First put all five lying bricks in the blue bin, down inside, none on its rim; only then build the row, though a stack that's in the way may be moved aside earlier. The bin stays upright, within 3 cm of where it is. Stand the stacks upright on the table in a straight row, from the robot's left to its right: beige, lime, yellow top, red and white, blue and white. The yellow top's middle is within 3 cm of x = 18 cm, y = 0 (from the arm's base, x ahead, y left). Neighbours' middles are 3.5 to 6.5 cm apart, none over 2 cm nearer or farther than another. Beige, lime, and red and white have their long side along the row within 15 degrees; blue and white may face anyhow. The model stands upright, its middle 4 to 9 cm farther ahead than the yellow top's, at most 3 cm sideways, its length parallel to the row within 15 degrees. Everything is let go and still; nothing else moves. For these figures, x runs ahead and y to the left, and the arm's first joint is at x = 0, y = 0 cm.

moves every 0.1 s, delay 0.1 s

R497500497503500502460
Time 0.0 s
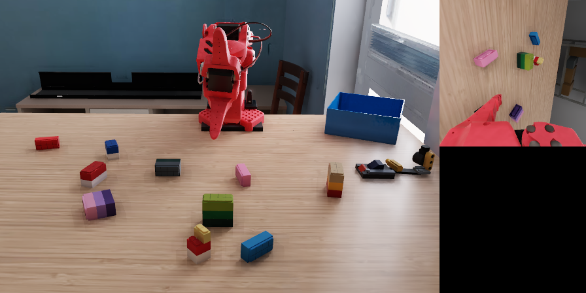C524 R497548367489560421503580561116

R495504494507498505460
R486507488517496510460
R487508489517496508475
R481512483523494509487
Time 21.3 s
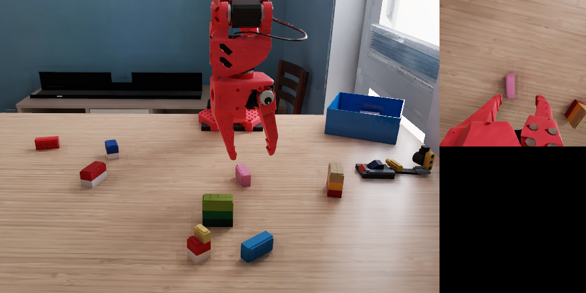C524 R507555364501600500402501481039

hold
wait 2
R499505501500500500495
R499510502500500500495
R499513502501500500491
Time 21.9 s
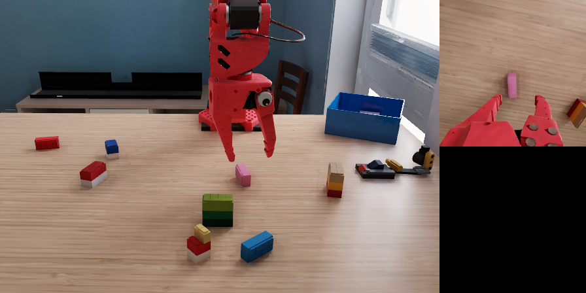C524 R507556364501600499402500481037

R500516501501500500491
R500513501501500500491
R500508502501500500491
R504503501500497500491
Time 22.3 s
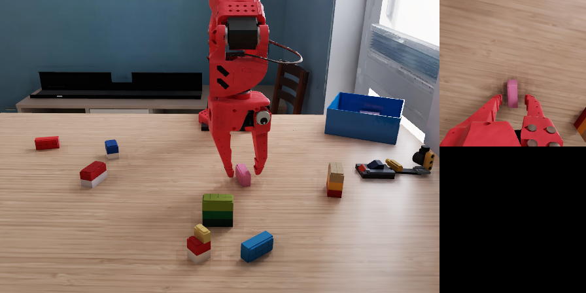C524 R507561364501600499402500482026

R507500501499495500491
R505499500499497500491
R503500500500498500492
R503496500500498500493
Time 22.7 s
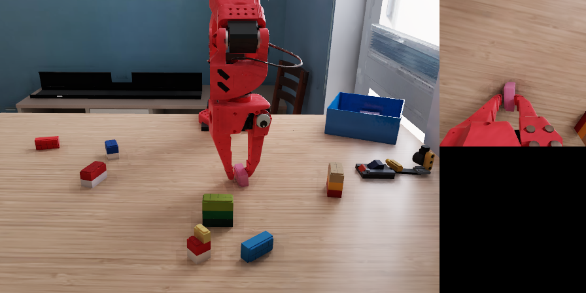C524 R507562364501600500402500481014

R503490499499499500494
R502484500499499500495
R502478498498499500495
R502480497498499500505
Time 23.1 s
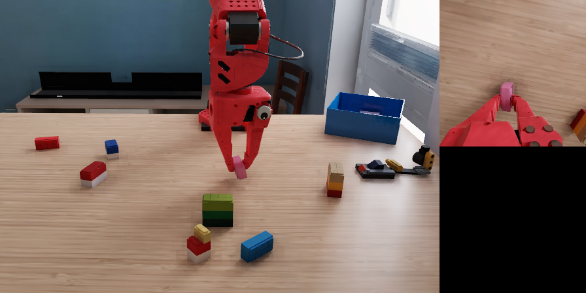C524 R507558365501600501402501481012

R502483497
R502490499
R503496499
R503497499
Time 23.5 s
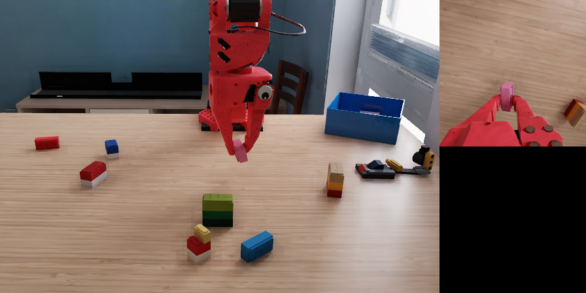C524 R507554365501600500402501481012

R502497500
R502498499
R502498499
R502498500
hold
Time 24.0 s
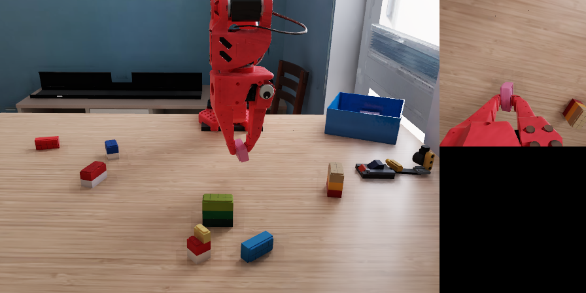C524 R507553364501600500402501480012

hold
hold
hold
R500495500
R501490501
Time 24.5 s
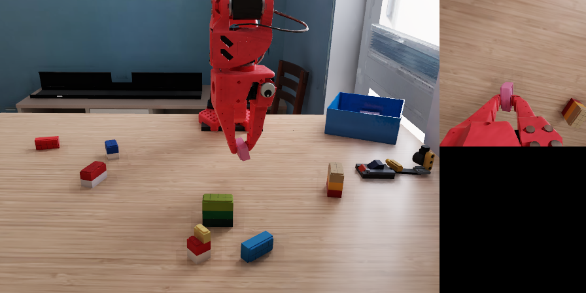C524 R508553365501600500402501479012

R513488506500494500500
R524488513501489500500
R535493519500484500500
R542498522499481500500
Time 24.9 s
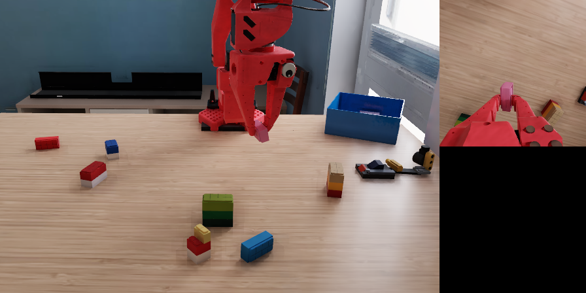C524 R515548368501600500406501467012

R543501525500479500500
R542501526500478500500
R542502529500478500500
R541502531501478501500
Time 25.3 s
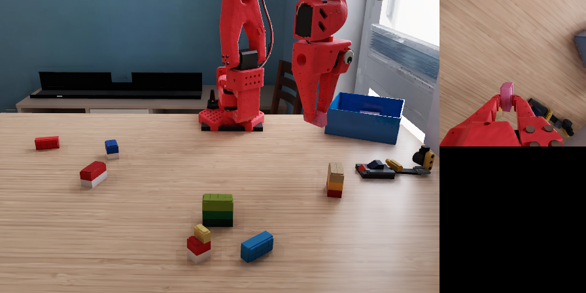C524 R533547379501600499420501439012

R543502534501478501500
R544503537501478502500
R542503540501479502500
R541504543500481502500
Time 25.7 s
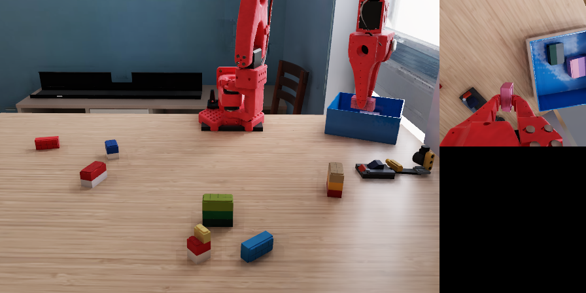C524 R553546393503600499444501417012

R528510531500487501500
R514517517500494501500
R504522506
R500526502
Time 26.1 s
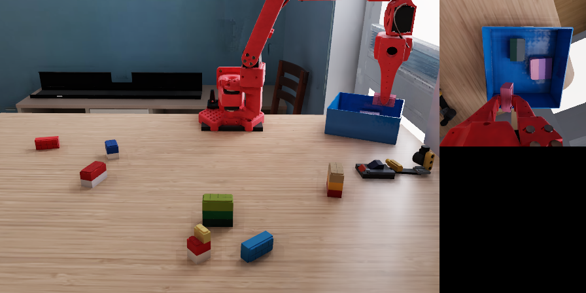C524 R563550404503600500459501409012

R497520500500501503500
R497513500
R499509500
R498506500
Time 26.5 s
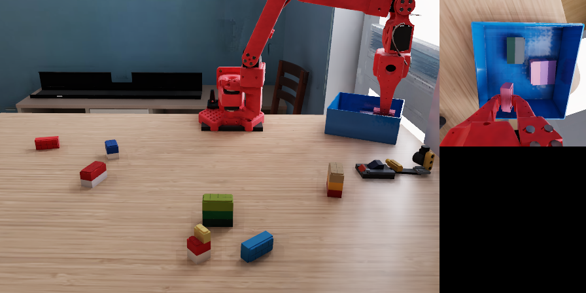C524 R563555404502600500459501409012

R499504500
R499503500
R499503499
R499504500
R499503499
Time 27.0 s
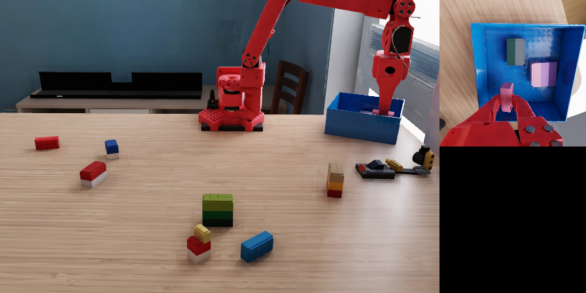C524 R563556404502600500459501409012

hold
hold
hold
R500500500500500500531
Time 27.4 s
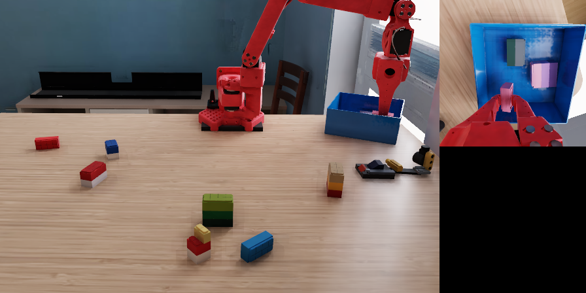C524 R563557404501600500459500409012

R500498500500500500531
R501493499500500499522
R501487500500500499506
R499480496500502499500
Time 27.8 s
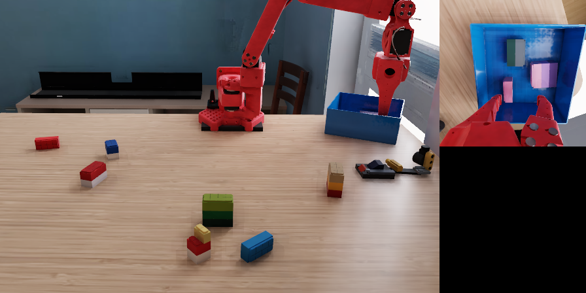C524 R563556404500600500459500409041

R497477491500504499500
R486484475499512497500
R474493461499520497500
R464497456499527498500
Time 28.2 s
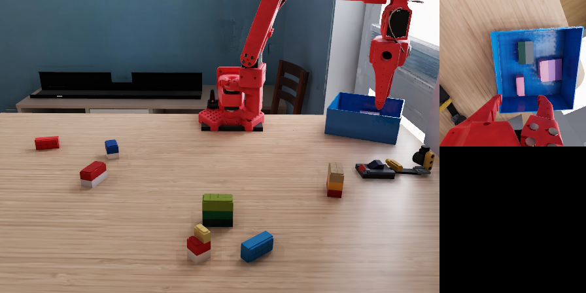C524 R558550398500600500448500414042

R459497456499529497500
R456497461498529497500
R455497466498530497500
R455498470498530498500
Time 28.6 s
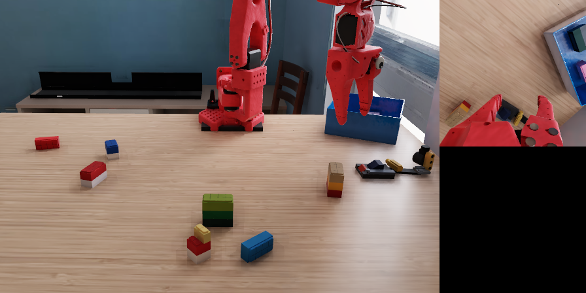C524 R541550381502600499417501444042

R454498474498529498500
R453498479497529498500
R453498481497530499500
R452498484497530499500
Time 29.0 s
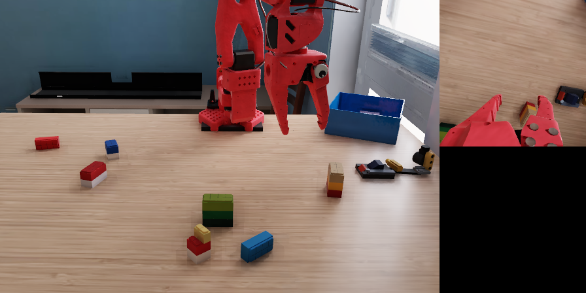C524 R521550371502600496401501485042

R451498486497529500500
R449498490497529500500
R447498493497529500500
R445498497497530501500
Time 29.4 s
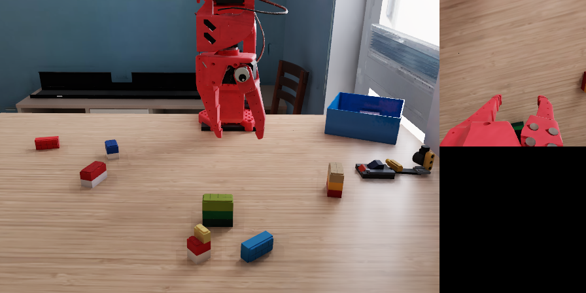C524 R500550367500600493404502529042

R443499501498530501500
R441499508499529501500
R439499513499530501500
R437499520499530501500
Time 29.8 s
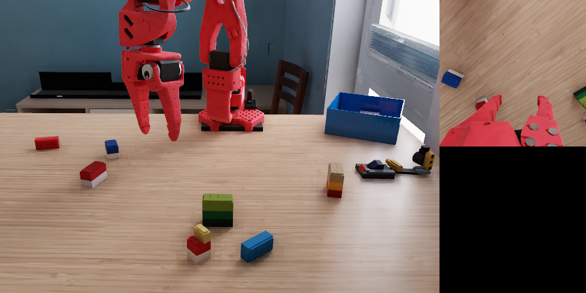C524 R476549368494599491426502567042

R437500526500529501500
R438500536500529501500
R438500543500529501500
R453503538500522500500
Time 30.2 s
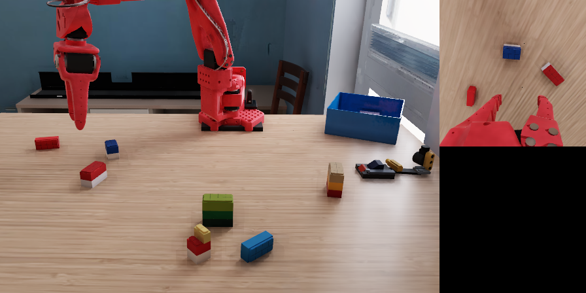C524 R449549380488599493462502592042

R468508530501515499500
R484513515501507498500
R494518506501502497500
R499510501
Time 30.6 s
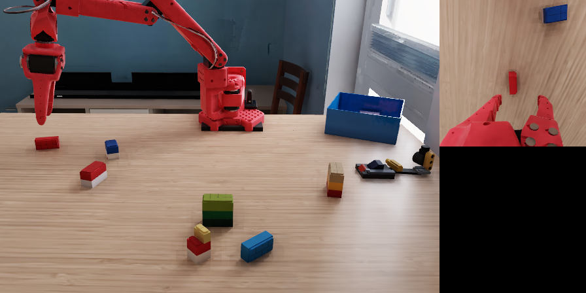C524 R438553390489599496480502598042

R500503501
R499499501
R498498501
R499498501
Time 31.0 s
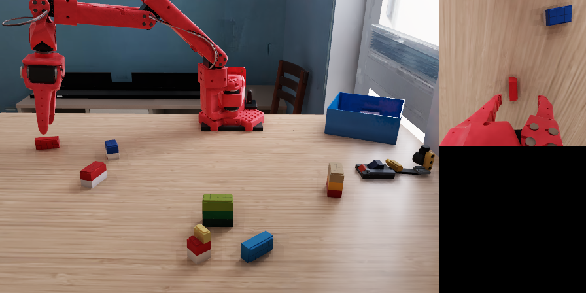C524 R438555390492600497480501598042

R499499501
hold
hold
hold
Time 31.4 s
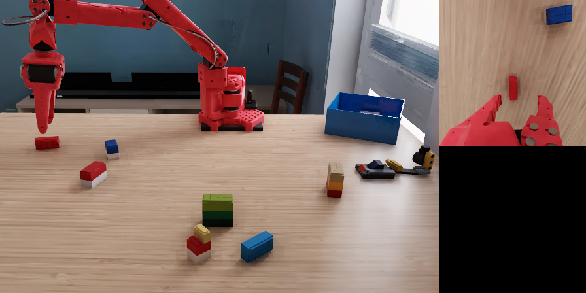C524 R438555390491600497480501598042

hold
hold
hold
hold
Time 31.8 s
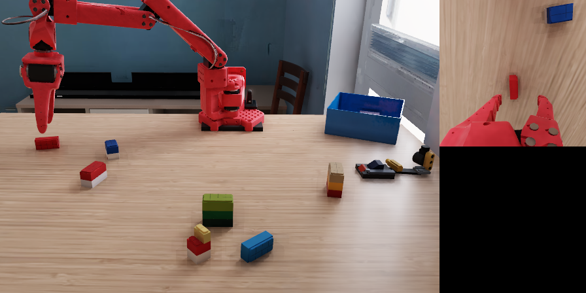C524 R437555390491600497480501598042

R500504500500500500495
R499509500500500500495
R499514500500500499490
R500516500501500498490
R500513501501500498490
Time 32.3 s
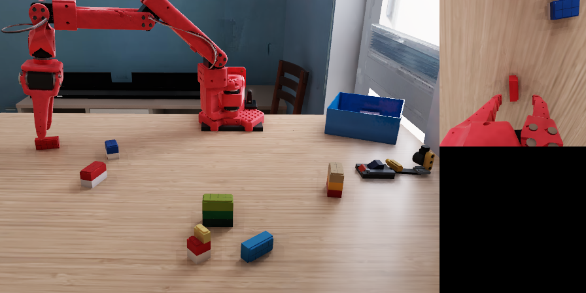C524 R437558389490599497480501598033

R500509501500500499490
R502504496500498500490
R504500491500496499490
R502499492500497500490
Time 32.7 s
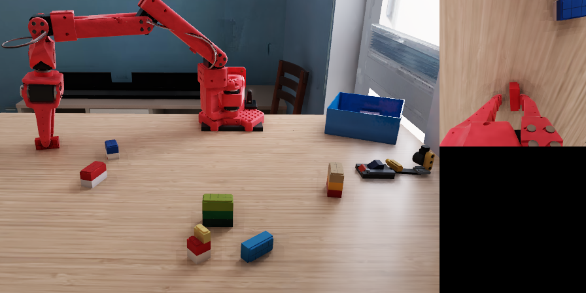C524 R436562390492600497480501598020

R501500496500498500491
R502496497500499500493
R501490497500499501494
R502483497499498502495
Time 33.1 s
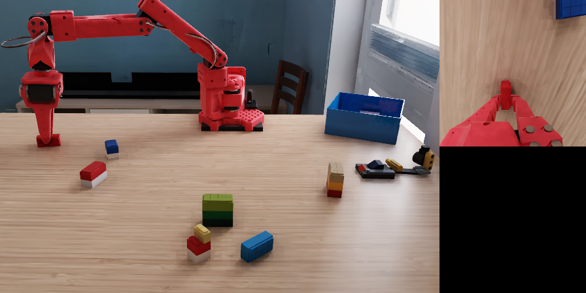C524 R436561389492600497479501598011

R502479497499498503495
R502479497499499503505
R503484497
R501488496
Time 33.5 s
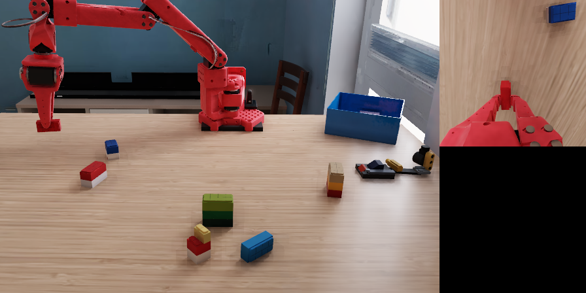C524 R437555390490599497479501598011

R500494496
R501498497
R502500497
R502500497
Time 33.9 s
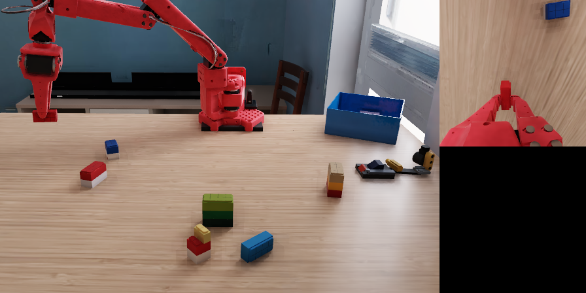C524 R437552389487599496479502598011

R502500497
R502501499
hold
hold
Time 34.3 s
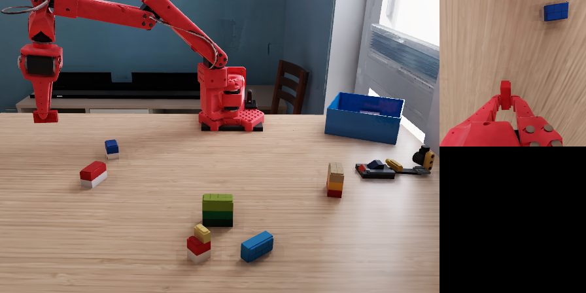C524 R437552389488599496478501598011

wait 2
R501495499500499501500
R502491500499500502500
R502487500499500504500
R502484499498500505500
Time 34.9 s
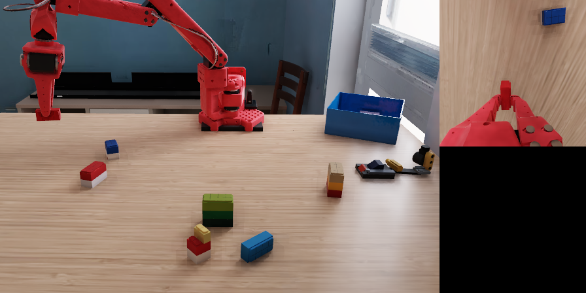C524 R438551389488599496478501597011

R516489484498498503500
R530496471498495501500
R549498463498491499500
R561498462498489498500
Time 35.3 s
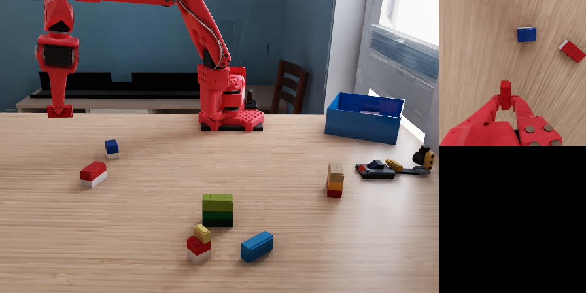C524 R448548380488599493471503596011

R565498468498488498500
R564498476498489498500
R562498484499488498500
R560498489499488498500
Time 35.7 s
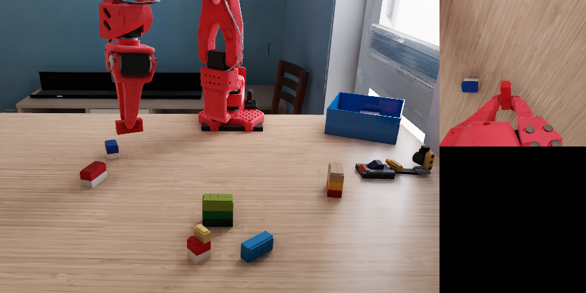C524 R475548368494599490456506590011

R558499497500489497500
R556499502501488498500
R553499506502488498500
R551499509501489498500
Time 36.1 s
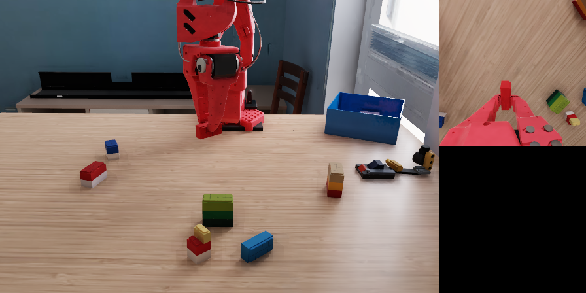C524 R500547366499599490442508581011

R548500514502489499500
R546500517502488499500
R545500519502489500500
R544499521502489500500
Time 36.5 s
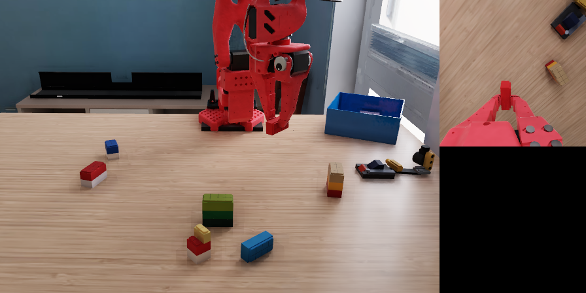C524 R521547371503600493430507571011

R543500525502488501500
R542500527502488501500
R540500532502488502500
R539501536502489502500
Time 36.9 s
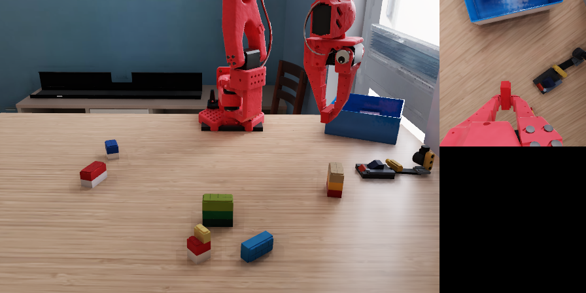C524 R539547382504600497419505559011

R537501541501489502500
R535501545501489503500
R526501537501491502500
R517502528500494502500
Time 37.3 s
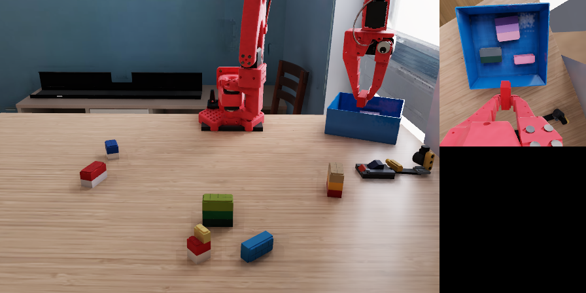C524 R555547399503600499411502545011

R508510514
R502519504
R500522500
R499523500
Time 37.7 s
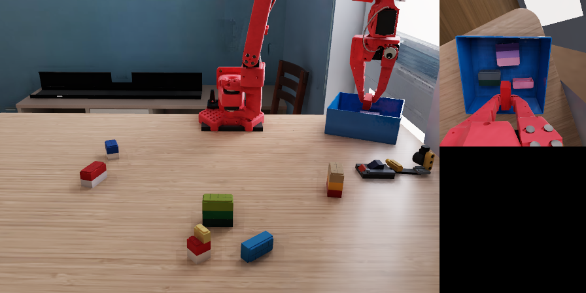C524 R559551405502600500409502541011

R499517499
R499511499
R499506499
R499503499
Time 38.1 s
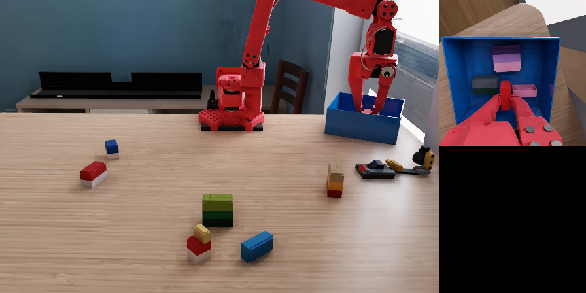C524 R559557405501600500409501542011

hold
hold
hold
hold
